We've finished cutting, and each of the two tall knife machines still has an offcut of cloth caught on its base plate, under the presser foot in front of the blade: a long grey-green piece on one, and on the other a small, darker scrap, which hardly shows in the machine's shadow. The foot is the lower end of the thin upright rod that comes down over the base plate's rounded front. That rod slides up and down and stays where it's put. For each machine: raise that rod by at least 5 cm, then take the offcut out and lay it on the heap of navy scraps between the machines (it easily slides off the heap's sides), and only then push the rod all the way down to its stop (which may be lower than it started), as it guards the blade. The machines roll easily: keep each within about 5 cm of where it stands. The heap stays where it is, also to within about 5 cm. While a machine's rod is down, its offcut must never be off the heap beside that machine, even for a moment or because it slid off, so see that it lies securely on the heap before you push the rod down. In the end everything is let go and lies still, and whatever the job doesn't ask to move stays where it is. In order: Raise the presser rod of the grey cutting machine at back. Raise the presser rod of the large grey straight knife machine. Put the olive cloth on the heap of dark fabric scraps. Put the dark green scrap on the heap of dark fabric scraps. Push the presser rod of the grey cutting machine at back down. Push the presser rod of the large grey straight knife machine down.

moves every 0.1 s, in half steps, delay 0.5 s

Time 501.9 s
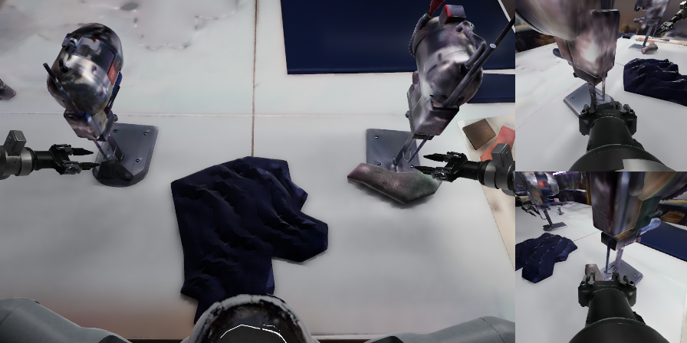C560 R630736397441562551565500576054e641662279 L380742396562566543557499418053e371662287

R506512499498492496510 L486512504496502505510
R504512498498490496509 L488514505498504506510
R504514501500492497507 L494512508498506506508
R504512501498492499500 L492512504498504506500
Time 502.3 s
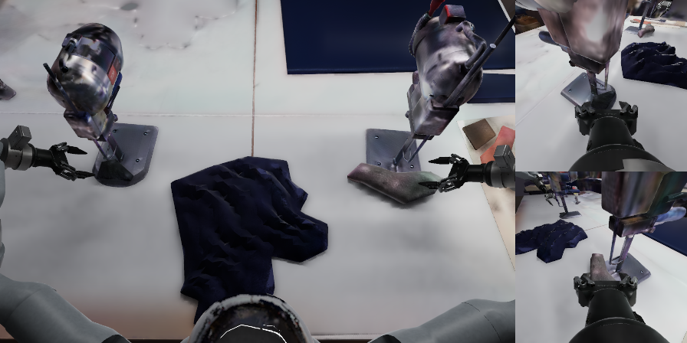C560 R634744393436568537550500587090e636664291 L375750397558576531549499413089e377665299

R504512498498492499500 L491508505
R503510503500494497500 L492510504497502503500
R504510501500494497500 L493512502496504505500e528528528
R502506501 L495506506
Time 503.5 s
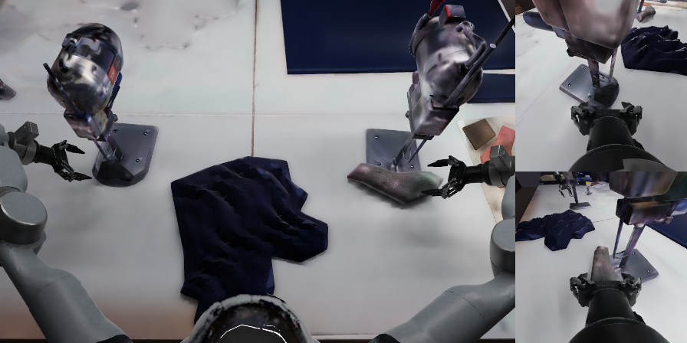C560 R635750391435571527539500592101e630671302 L371756399553582524544498410101e387675311

R482522506 L513518503
R461544512 L528534507500504500500
R464542506 L526530500
R462542505500496503500 L522528505
R461550510 L518532510
R465540508 L517528504500502500500
R465534508 L519526505
R467540512 L515526510
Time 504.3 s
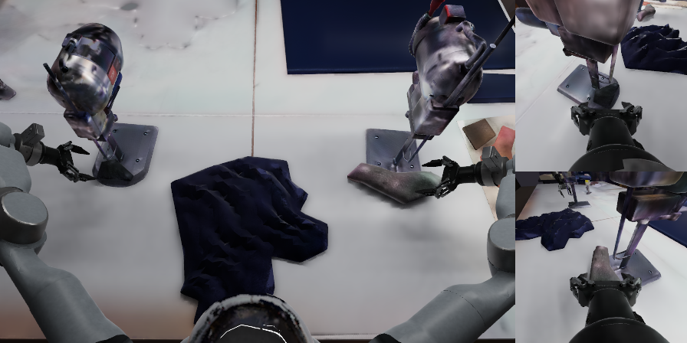C560 R631754393435571527538500592101e630672302 L375760400553581523542498409101e387675311

R464544509e482512522 L516530508
R467536509e481510523 L512524507
R487524500498500499493 L505512504500500500493
R497510497499500502493 L502504501500500500493
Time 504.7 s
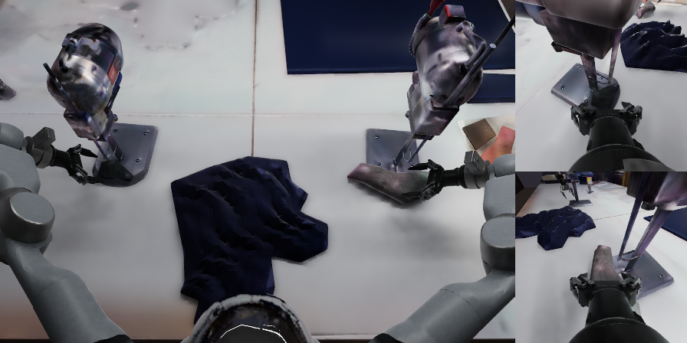C560 R625762395434571527537500593101e628674304 L378765401553581523541498409101e389678312

R503504497499500502486 L499498502500500500486
R503504500500500500486 L499498502500500500486
R499500502500500500486 L499500502500500500486
R497500500500500500486 L499500502500500500486
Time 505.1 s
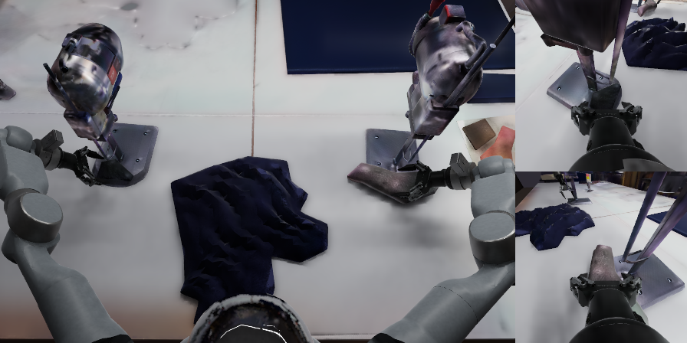C560 R619769397434570527537500593100e626676307 L381770402554581523541498409100e391681314

R497500500500500500486 L499500502500500500486e497490500
R500498500500500500486 L499500502500500500486e496488499
R502498501500500500486 L495502496499500502486e493486496
R502500501500500500486 L498500499500500500486e491484495
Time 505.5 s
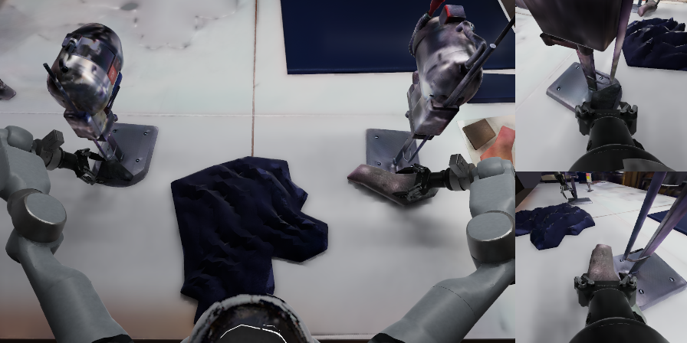C560 R619769397434570526537500593085e626677307 L381770402554581522541498409084e392683314

R502500501500500500486 L502498501500500500486e493486496
R498502499500500500486 L502500501500500500486e493486496
R500500500500500500486 L502498501500500500486e493486496
R500500500500500500486 L502498501500500500486e493486496
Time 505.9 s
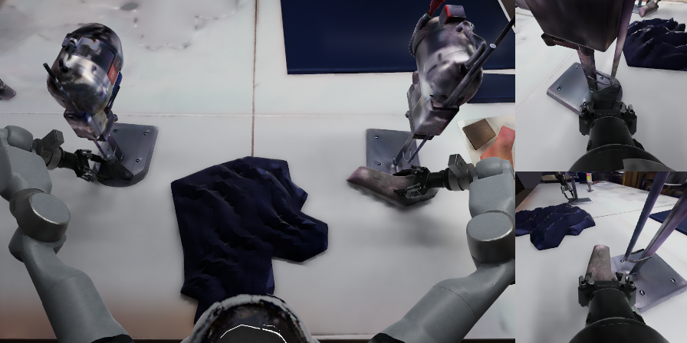C560 R619770397434570526537500593067e626677307 L381771402554581522541498409066e393684315

R503500500500500500486 L500498503502500501486e493486496
R500500500500500500486 L502500504502498501486e493488496
R500502500500500500486 L503500503501500498486
R500502500500500500493 L504500501501500498493e503504503
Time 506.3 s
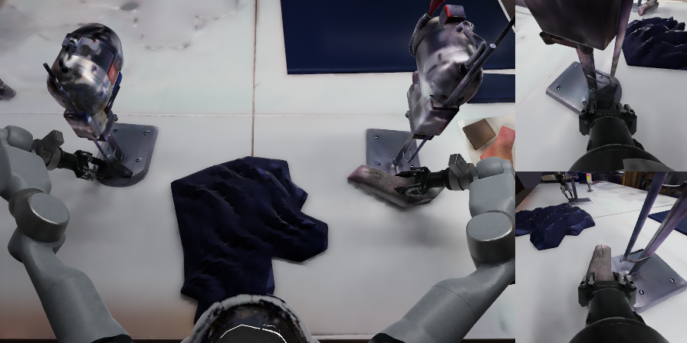C560 R619769397434570526537500593050e626677307 L381771402554582522541498409049e392683315

R500500500500500500493 L503500503500500500493
R499476489500500500493 L503478490500500500493e474450481
R498450477 L501456480
R499432466 L504454454
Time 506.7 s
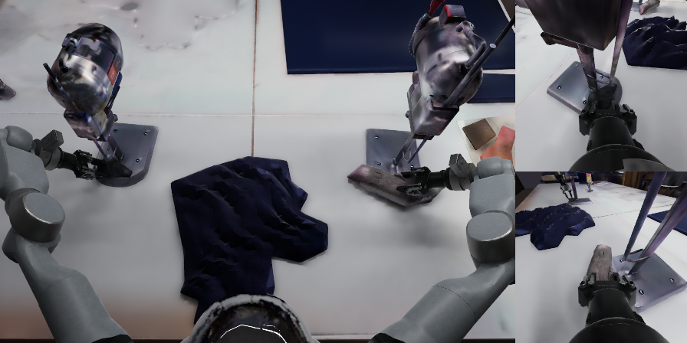C560 R619769397434570526537500593046e626677307 L380770402553582523541498409043e391681314

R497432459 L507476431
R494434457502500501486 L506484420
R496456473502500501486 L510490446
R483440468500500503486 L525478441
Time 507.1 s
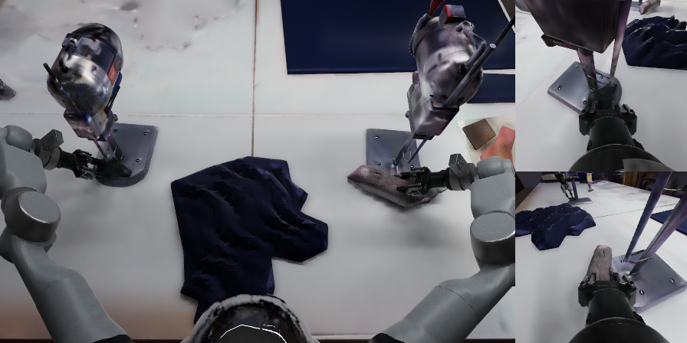C560 R619767396434571526537500593045e628674305 L380767402552582524542499409043e389677312

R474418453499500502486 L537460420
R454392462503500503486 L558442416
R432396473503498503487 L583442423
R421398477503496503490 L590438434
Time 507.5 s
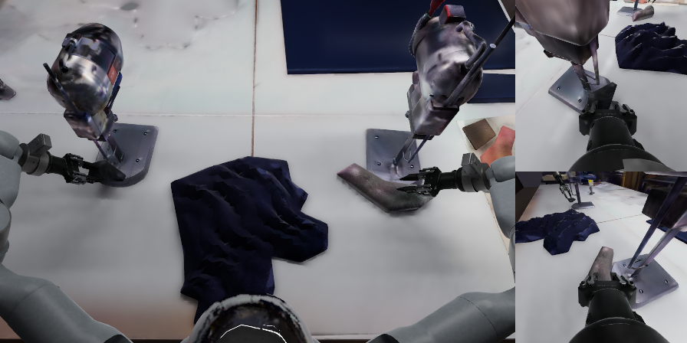C560 R619755389434571527537500593032e635662293 L380760392553581524542500409043e378660299

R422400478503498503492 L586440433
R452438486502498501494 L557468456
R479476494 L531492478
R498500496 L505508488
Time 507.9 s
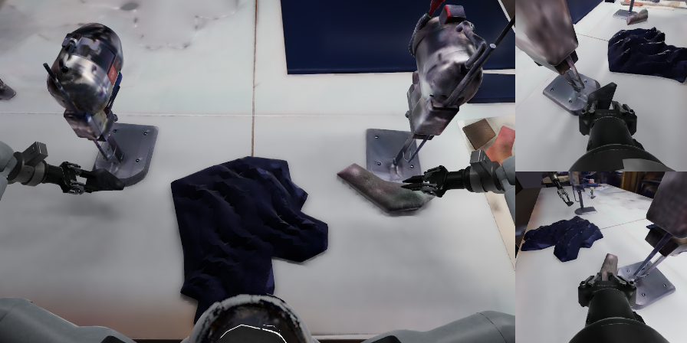C560 R614740381435571527538501592014e640656279 L386751379552582524543500410043e370652282

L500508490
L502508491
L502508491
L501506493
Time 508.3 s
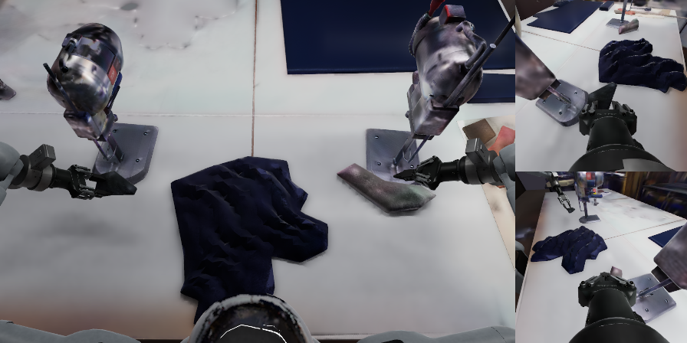C560 R602725378434570527537500593000e642654269 L398740371553581524541500409043e365651267

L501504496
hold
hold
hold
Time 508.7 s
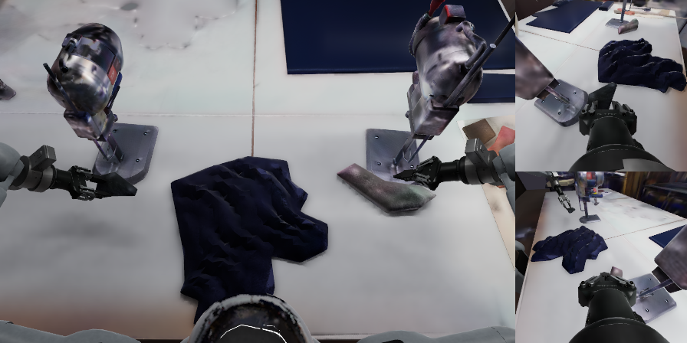C560 R602725378434570526537500593000e642654269 L398741370553581523541499409043e365651267

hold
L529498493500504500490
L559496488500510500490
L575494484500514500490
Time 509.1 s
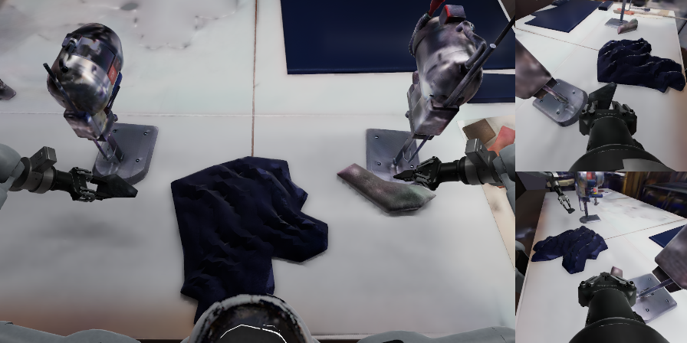C560 R602725378434570526537500593000e642654269 L398741370554581523541498409043e365651267

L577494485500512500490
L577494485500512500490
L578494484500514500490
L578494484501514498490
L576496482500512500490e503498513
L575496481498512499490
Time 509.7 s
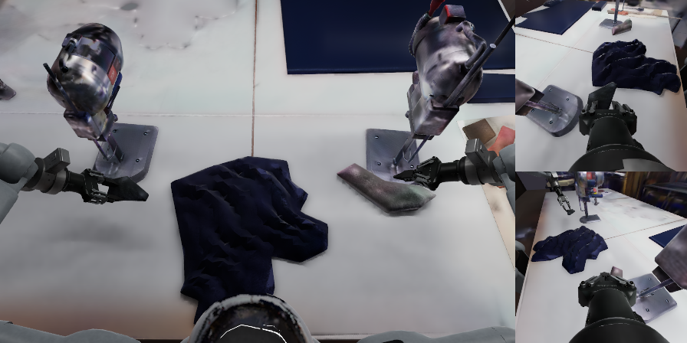C560 R602725378434570526537500593000e642654269 L409741367554582519536498407043e365650267

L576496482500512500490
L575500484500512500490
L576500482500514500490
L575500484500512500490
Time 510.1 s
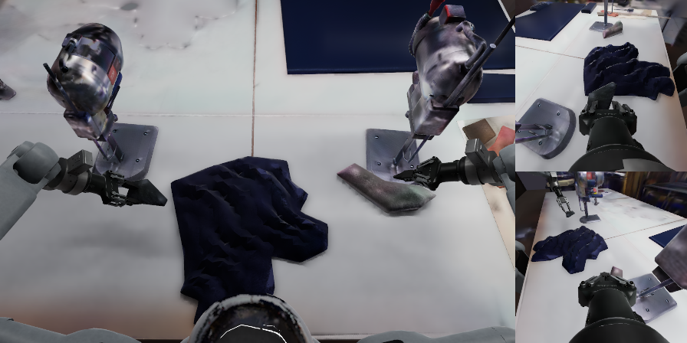C560 R602725378434570526537500593000e642654269 L423740365556582515528499404043e367648269

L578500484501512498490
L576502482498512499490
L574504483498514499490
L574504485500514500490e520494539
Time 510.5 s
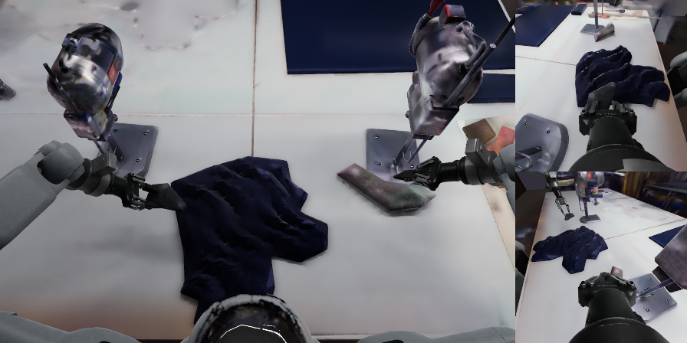C560 R602725378434570526537500593000e642654269 L438740362557582511520498402043e368646273

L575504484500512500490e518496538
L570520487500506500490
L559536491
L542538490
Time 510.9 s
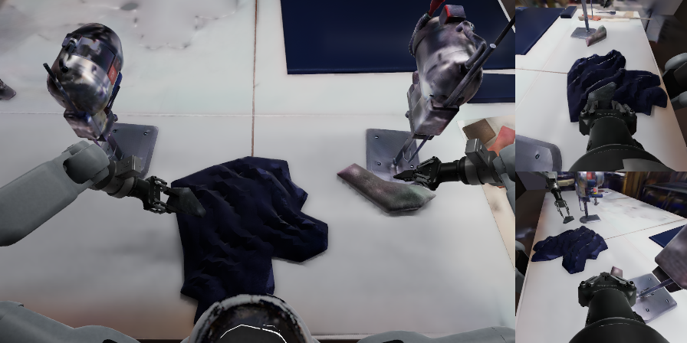C560 R602725378434570526537500593000e642654269 L453740359558582506512498401043e372642280

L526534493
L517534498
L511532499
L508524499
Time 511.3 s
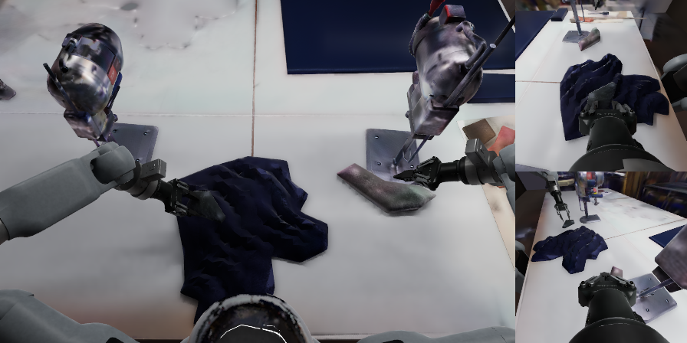C560 R602725378434570526537500593000e642654269 L466743357558582503507499400043e376641288

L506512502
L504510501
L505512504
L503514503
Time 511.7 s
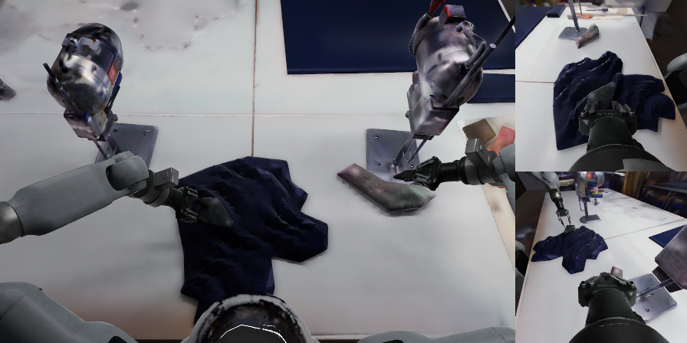C560 R602725378434570526537500593000e642654269 L471750356557582502506498400043e378642293

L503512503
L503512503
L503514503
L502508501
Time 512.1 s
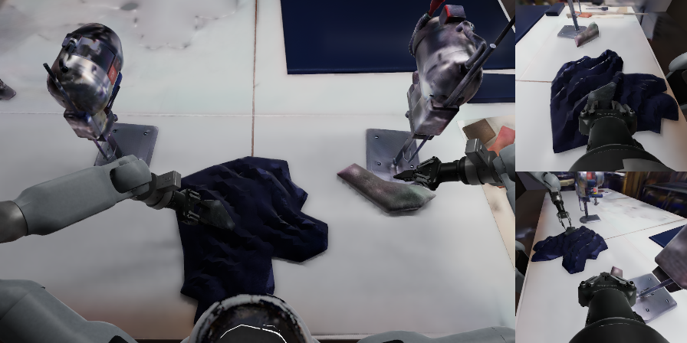C560 R602725378434570526537500593000e642654269 L472753356558582502506498400043e379643295

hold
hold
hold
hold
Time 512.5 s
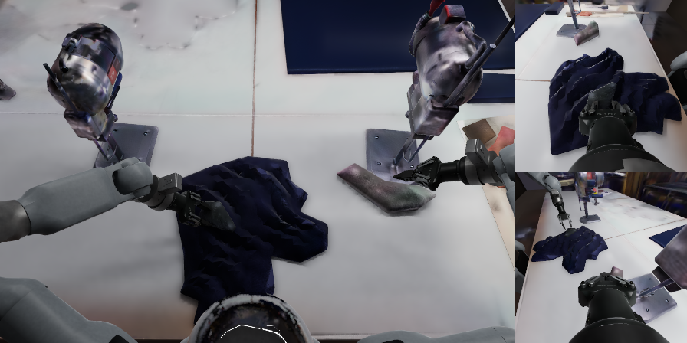C560 R602725378434570526537500593000e642654269 L472756356558582502506498400043e380644296

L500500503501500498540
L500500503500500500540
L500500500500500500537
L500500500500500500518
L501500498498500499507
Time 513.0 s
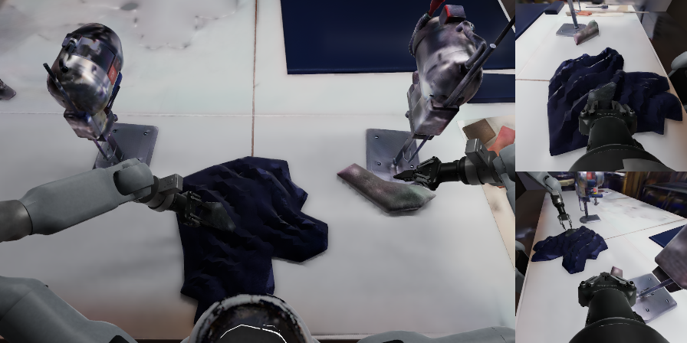C560 R602725378434570526537500593000e642654269 L472757356558582502506498400043e380644297

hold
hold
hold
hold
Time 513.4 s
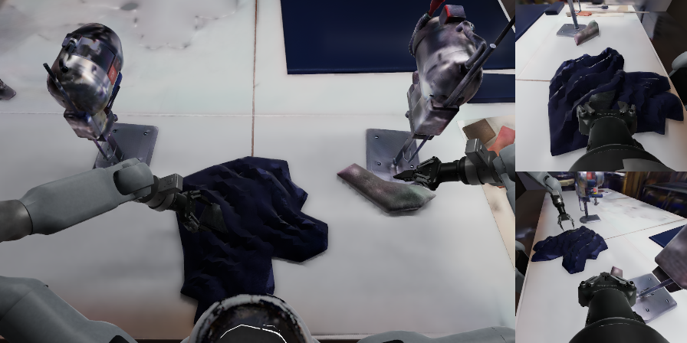C560 R602725378434570526537500593000e642654269 L472757356558582503506499400083e380645297

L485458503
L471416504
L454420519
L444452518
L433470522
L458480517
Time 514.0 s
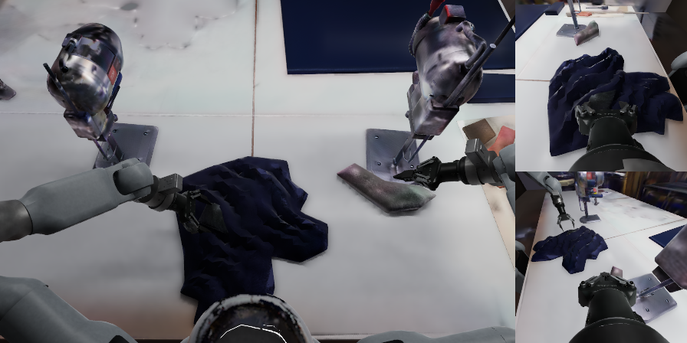C560 R602725378434570526537500593000e642654269 L472755356558581501506498400087e379644296

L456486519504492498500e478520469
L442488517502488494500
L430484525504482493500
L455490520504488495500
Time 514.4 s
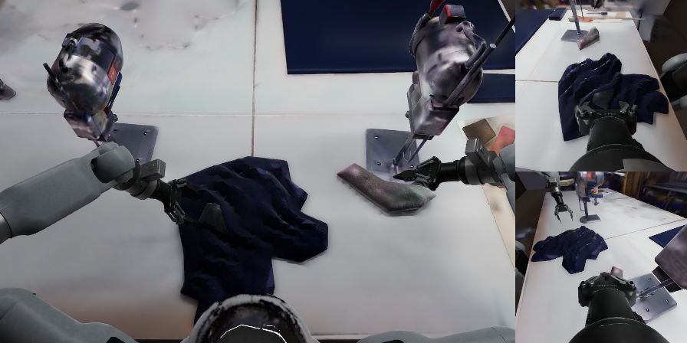C560 R602725378434570526537500593000e642654269 L463742358558581501506497400087e376642288

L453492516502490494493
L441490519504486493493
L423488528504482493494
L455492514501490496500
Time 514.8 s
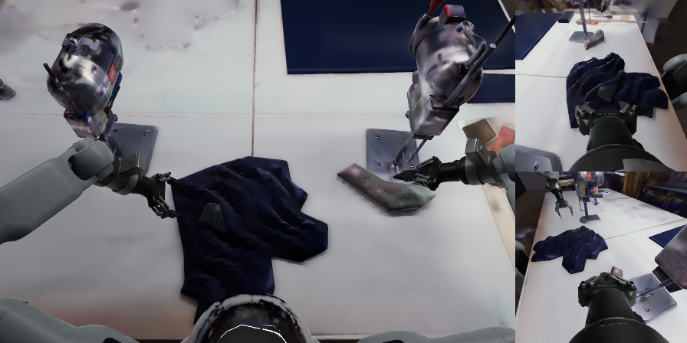C560 R602725378434570526537500593000e642654269 L453739361560579506512499401087e371645281

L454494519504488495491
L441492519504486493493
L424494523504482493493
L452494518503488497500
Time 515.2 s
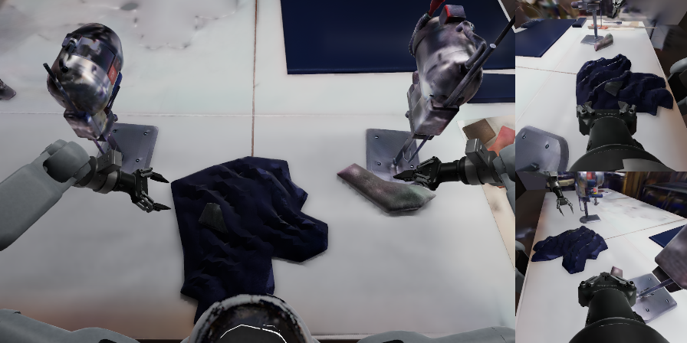C560 R602725378434570526537500593000e642654269 L442737365563576514521500402081e367650274

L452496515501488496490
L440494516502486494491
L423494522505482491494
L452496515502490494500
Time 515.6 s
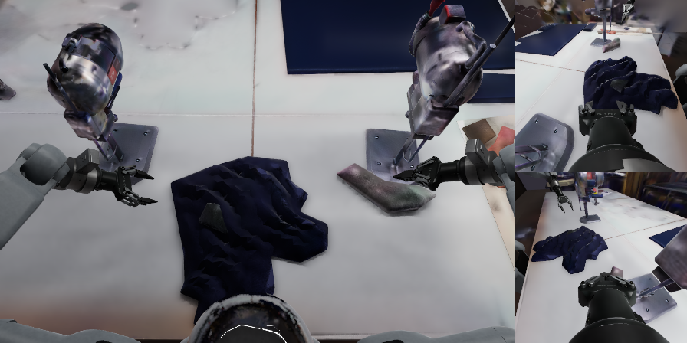C560 R602725378434570526537500593000e642654269 L429735369566572522531501405073e364655267

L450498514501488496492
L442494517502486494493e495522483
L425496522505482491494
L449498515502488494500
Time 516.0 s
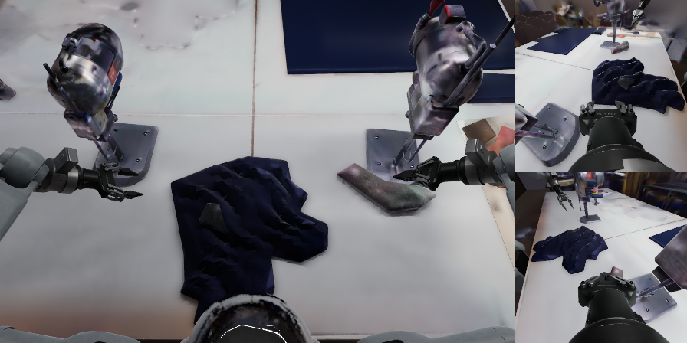C560 R602725378434570526537500593000e642654269 L420734372566569528538501408065e363659263

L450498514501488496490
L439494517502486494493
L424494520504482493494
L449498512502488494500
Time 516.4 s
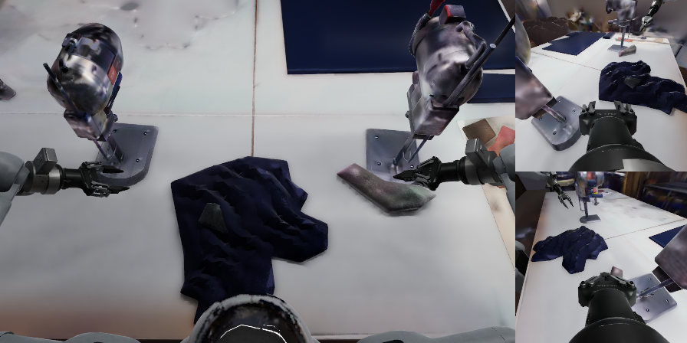C560 R602725378434570526537500593000e642654269 L409733375567566535546501411058e362662260

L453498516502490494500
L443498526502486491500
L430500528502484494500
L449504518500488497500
